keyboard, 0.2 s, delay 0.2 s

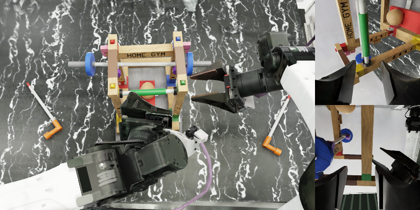R 103 595 257, -87 50 -2, 2 0 -100, 47. L -38 569 202, 16 51 85, 2 86 -52, 40. Camera 803, 2 94 34, 100 -2 0

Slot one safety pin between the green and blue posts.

R> d5 r3 x1 L> a1 r3 s5
